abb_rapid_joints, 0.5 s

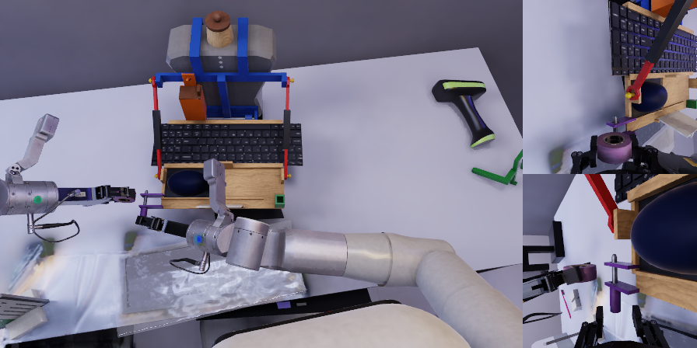R joints 33 11 -71 -98 115 -9 -37, 371 213 109, 46 74 -48, -10 -50 -86, 36. L joints -82 70 97 -83 -111 61 -19, 433 257 140, 14 -66 -74, -18 -75 64, 40. Camera 124 29 848, 38 -9 -92, -22 -98 0
T_ROB_R: MoveAbsJ [32.5,10.8,-71.4,-97.9,114.5,-8.6,-37.2], vmax, fine, tool0;
T_ROB_R: g_MoveTo 36.1;
T_ROB_L: MoveAbsJ [-81.9,70.2,96.6,-83.4,-111.5,60.9,-19.1], vmax, fine, tool0;
T_ROB_L: g_MoveTo 39.8;

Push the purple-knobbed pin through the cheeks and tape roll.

T_ROB_R: MoveAbsJ [33.3,8.4,-71.6,-93.8,114.5,-7.8,-35.8], vmax, fine, tool0;
T_ROB_R: g_MoveTo 36.0;
T_ROB_L: g_MoveTo 0.0;
